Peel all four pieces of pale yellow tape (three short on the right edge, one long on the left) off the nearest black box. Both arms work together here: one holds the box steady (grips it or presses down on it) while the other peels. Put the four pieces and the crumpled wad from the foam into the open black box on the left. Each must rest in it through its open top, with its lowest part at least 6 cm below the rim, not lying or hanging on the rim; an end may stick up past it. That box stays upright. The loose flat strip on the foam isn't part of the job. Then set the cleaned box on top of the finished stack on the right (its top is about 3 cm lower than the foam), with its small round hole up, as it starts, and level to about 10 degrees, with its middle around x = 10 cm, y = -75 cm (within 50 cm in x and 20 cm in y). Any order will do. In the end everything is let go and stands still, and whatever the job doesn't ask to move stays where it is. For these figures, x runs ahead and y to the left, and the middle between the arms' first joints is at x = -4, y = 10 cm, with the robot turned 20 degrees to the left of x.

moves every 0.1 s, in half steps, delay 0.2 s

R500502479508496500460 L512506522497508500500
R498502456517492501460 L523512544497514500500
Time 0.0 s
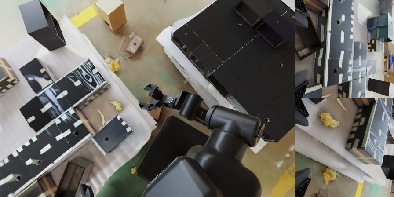C579 R489733300426560530537500593083e610680242 L412696180442557558571502570082e519688129

R499510418528484502463e555464523 L540522577492530500500
R497512398542478502477e559460541 L550528598489542499500
R499518385550472501493 L556532608486554499500
R498518384551470503500 L559534611485560498500e411476448
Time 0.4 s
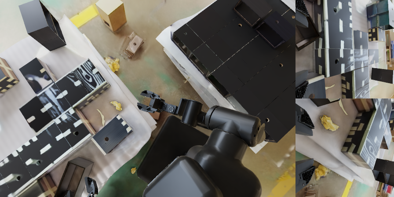C579 R488732289422550537530477593043e616676245 L419699194453560565583505555082e514686125

R499516394552472504500 L556530608482564500500e386470457
R498516399554472503500 L554528602482566500500
R498514405554472503500 L553528601482568500500
R496514409554472503500 L550526600483566502500
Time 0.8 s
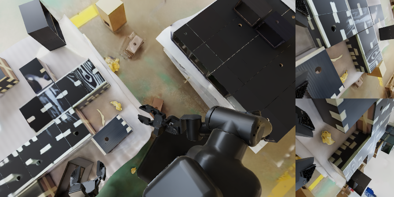C579 R488734270413532538514441580043e619674250 L431705215485568571599508513082e496681119

R498514411556472503500 L548526602483566502500
R498512411556472503500 L551526602482568500500
R495514408556472503500 L550526603483564502500
R492514408556474503500 L548526607484562503500
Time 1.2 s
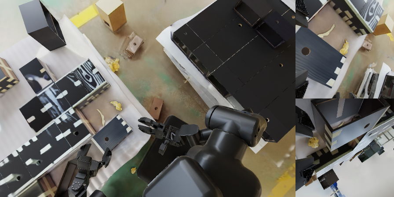C579 R487734252406514530503414550043e616677251 L442711235518577562594506465082e472676128

R482514411554476503500 L551526608486554502500
R474512414552476504500 L547524603489546502500
R467508433540480502500 L535518578493530501500
R464510451527486500500e456524502 L525512555494518500500
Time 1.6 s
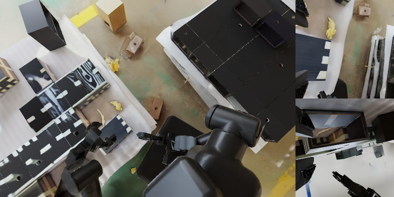C579 R483736234401501515500401512043e609682249 L452717256538582543573502432082e459672149

R441504464514494501500e444528494 L510508526496508501500
R418502466 L504502510
R423496480
R441500497
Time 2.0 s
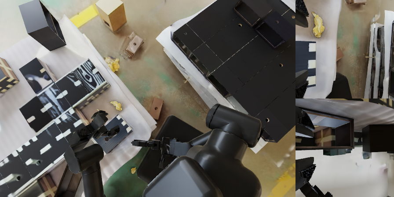C579 R472737226400500509500400500043e599686247 L455719263541583538568500426082e457670160

R469502501
R487500501e485506511
Re494502511
hold
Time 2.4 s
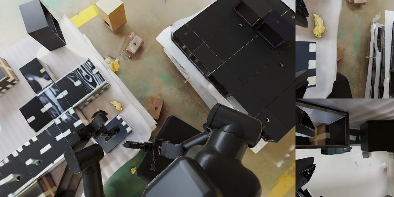C579 R465737226400500510500400500043e592689246 L455719263541583538568500426082e457670160

hold
hold
Le479480492
Le461458487
L496500496e453444483
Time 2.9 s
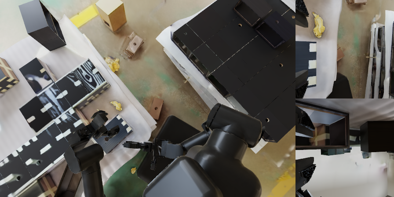C579 R465737226400500509500400500043e592689247 L456719263541583538568500426082e455668160

Le454438488
L496502496e452430489
L490502495e451422490
L491504492e452416495
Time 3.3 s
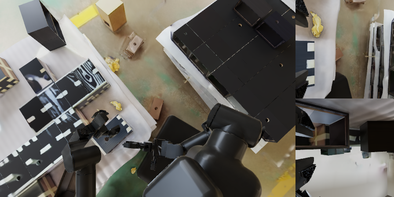C579 R464737226400500509500400500043e592689247 L456718264542583538567500425082e448659158

L491504492e455412498
L491504492e459408502
L488502492e463404506
L486502491e473422506
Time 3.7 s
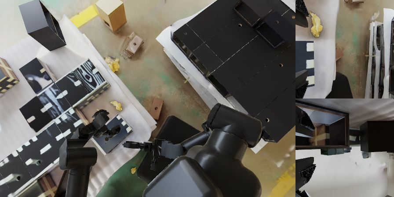C579 R464737226400500509500400500043e592689247 L457718264542583537566501425082e442648159

L485502492500494500500
L489502497501494499500
L494500500
hold
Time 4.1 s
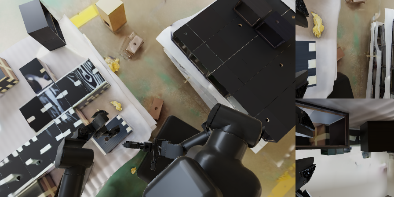C579 R464737226400500509500400500042e592689247 L455719263541583537567501425082e438640159

hold
hold
hold
hold
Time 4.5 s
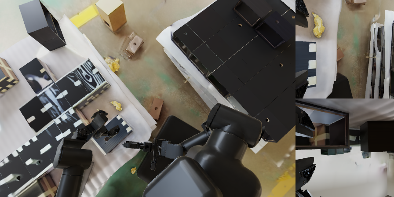C579 R464737226400500509500400500042e592689247 L455719263541583538567501426082e438638159

hold
hold
R479500503499500501481 L504518504491500508460
R456500505499500501481 L508538509483500518460
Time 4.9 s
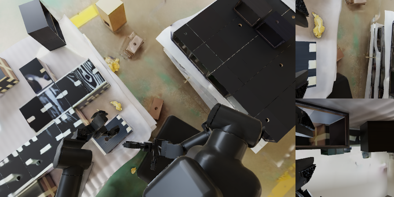C579 R465737226400500509500400500042e590690246 L455719263541583538568501426082e438638161

R436496506500500500485 L518548514477500526460
R429500507500498500494 L516554515471500531462
R437500508e441512518 L519546515475502526479
R447500507e446508521 L515540514482502519489
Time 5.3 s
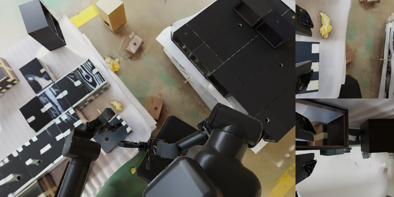C579 R454737226400500508500400500024e584691247 L456728265525594524569500427041e440637171

R472496498503498500476 L503524506491500511500
R490498495500500500476 L503508503
R499500496500500500483
R500502497499500499490
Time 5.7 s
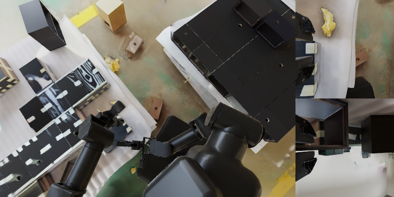C579 R447737228400499509501400499010e577693249 L458733267517597517568500427030e443637182

R500502497499500499490
R500502497499500499490
hold
hold
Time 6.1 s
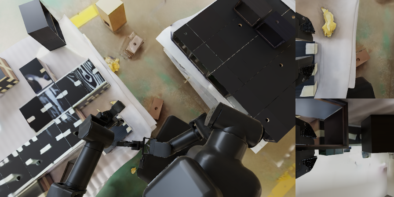C579 R447737228400499509501400500010e577693249 L458733267517597516568500427030e443637182

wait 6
L500504500
L499510499
L499512499
L500512500
L500506500500498500480
L503502500500500500480
L501502499500500500484
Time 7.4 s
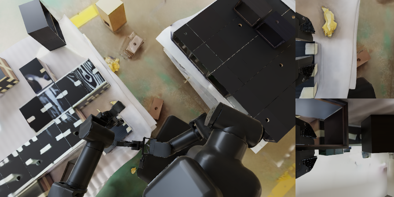C579 R447737228400499509500400500010e577693249 L458735266517597516569500427027e443638182

L501498499500500500488
L501498499500500500488
L501498499500500500488
hold
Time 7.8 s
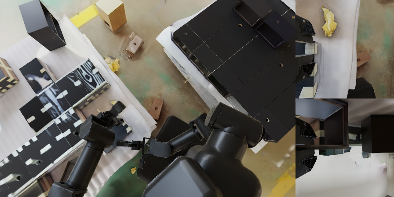C579 R447737228400499509501400500010e577693249 L458735266517597517569501427023e443638182

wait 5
L504496502
L507492505
L509478510
L512466513
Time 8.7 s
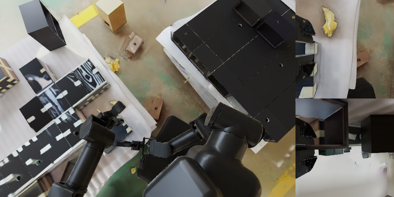C579 R447737227400500509500400500010e577693249 L458734266517597516569500428023e443637182

L506432513
L502402509
L482404495503496500490
L467424476504490502490
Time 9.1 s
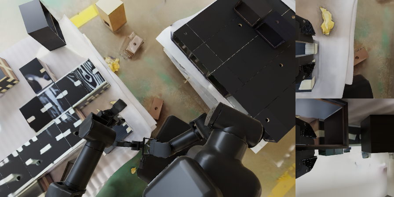C579 R447737227400500509500400500010e577693249 L461722267518597515569499427023e442633181

L445458439503472503490
L434476420504460502490
L423492399501446499490
L421496394501438499490
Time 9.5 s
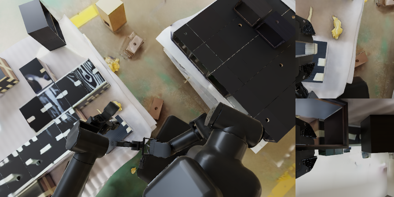C579 R447737227400500509500400500010e577693249 L451712256513597520580501441023e438630170

L424496397503436500490
L429498403504434499490
L434498409504434499490
L436500410504432499490e516516422
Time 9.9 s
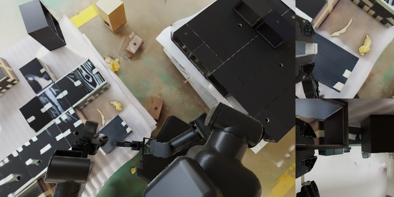C579 R447737227400500509500400500010e577693249 L435711234502597524598502482023e438637150

L430496407504428499490
L424498397503422497490e521488403
L421500391503420497490e523468396
L418502388500426500490
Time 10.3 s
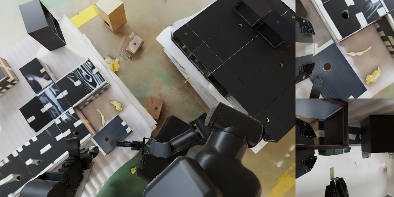C579 R447737227400500509500400500010e577693249 L423711218491596527596501527023e442641135

L428502395500432500490
L428504393500432500490
L423506387500434500490
L419502382500436500490
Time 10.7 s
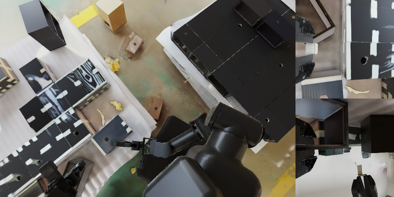C579 R447737227400500509500400500010e577693249 L408710197479596520570501571023e448635117

L423508390500444500490
L430516401500452500490
L452542428500470500490
L466564450499486501490
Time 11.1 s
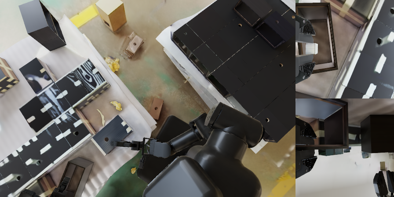C579 R447737227400500509500400500010e577693249 L392712176473596511537500593023e453632108

L486592472
L496608487
L506614495
L505614493
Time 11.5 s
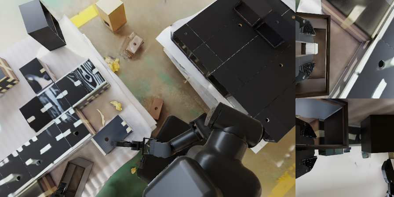C579 R447737227400500509500400500010e577693249 L387727171472595510532499595023e453635108

L505592493
L505570493e493520519
L500536494499498499514e494506511
L499512496497500500507
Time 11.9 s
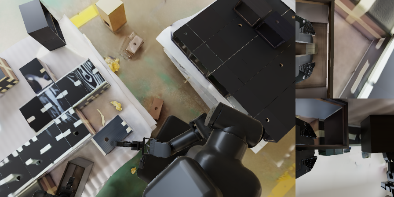C579 R447737227400500509500400500010e577693249 L388746170473596510532499595023e453641112

L494500500499500501505
hold
hold
hold
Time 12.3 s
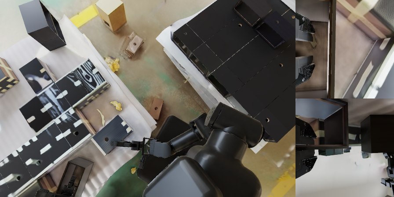C579 R447737227400500509500400500010e577693249 L388747170473596509531500595030e452642113

hold
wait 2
L500472500
L500444500
L494400503
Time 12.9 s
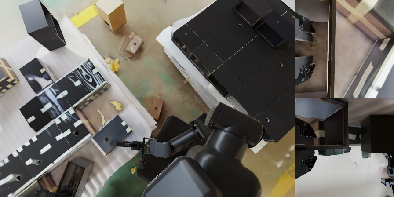C579 R447737227400500509500400500010e577693249 L389746169473596508532501595030e452640112

L494374503
L502380517
L511400528
L536436549503518500500
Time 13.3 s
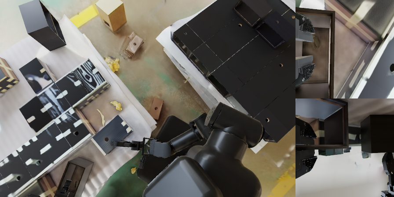C579 R447737227400500509500400500010e577693249 L389725170473596508531501595030e453634109

L546458561503534500500
L568484582500550500500
L581496599500560500500
L585502604500566500500
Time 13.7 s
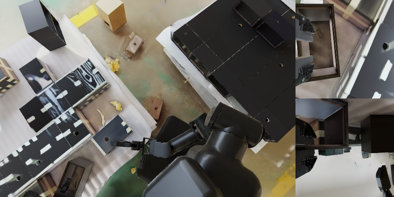C579 R447737227400500509500400500010e577693249 L399716181475596513550501586030e452632110

L580504595500568500500
L574502589500568500500
L572502586497566500500
L569502583497566500500
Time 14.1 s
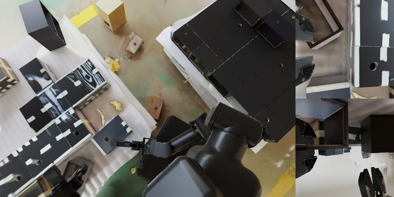C579 R447737227400500509500400500010e577693249 L416718201485596523585501553030e447636119

L571502582500568500500e471492564
L569502580499568501500e471480564
L567502577497568503500
L571502582499568501500
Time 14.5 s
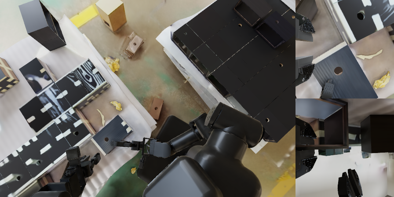C579 R447737227400500509500400500010e577693249 L430719217498597526600500507030e441636132

L573504582499566501500
L580506589499568501500
L584506594499568501500e487462608
L581516591497560503500
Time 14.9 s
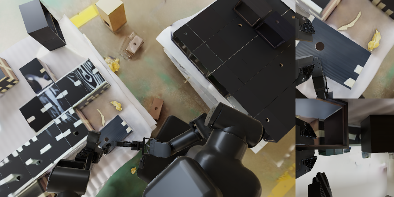C579 R447737227400500509500400500010e577693249 L445719235510597524592500460030e437632149

L577524586497552503500
L567542569497534500500
L552552555499520501500
L535558530497508500500
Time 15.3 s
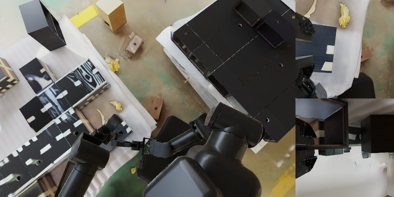C579 R447737227400500509500400500010e577693249 L461723253517597518571501430030e437630168

L530554519
L514534506
L508512500
hold
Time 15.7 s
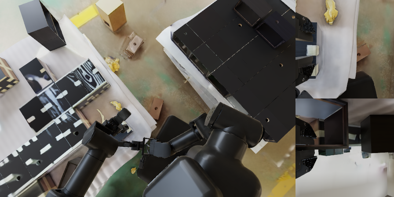C579 R447737227400500509500400500010e577693249 L466733258517597516569500427030e440634177

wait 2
L500506497
L499510496
L499514496
L500512497
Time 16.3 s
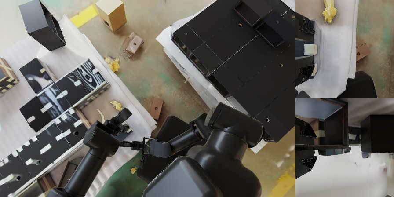C579 R447737227400500509500400500010e577693249 L466734257517597516569500427030e441635177

L501508499500498500481
L501504499501498499481
L501504499500500500484
L501504499500500500488
